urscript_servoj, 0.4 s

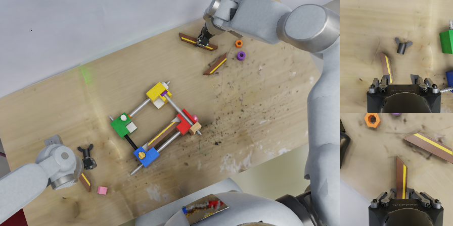R joints 14 62 -109 53 -91 23 22, 600 -284 22, 19 18 -97, -70 72 0, 24. L joints -33 -35 118 -112 -147 16 -39, 318 266 93, 1 -3 -100, 6 -100 3, 50. Camera 145 41 1239, 20 -9 -98, -42 -91 0
servoj([0.2473, 1.0817, -1.9050, 0.9275, -1.5942, 0.3951, 0.3897]) # right
rq_move(195) # right
servoj([-0.5837, -0.6033, 2.0657, -1.9632, -2.5654, 0.2753, -0.6787]) # left
rq_move(131) # left

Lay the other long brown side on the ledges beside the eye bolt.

rq_move(255) # right
servoj([-0.5384, -0.5383, 2.0297, -1.9355, -2.5824, 0.2629, -0.7090]) # left
rq_move(130) # left
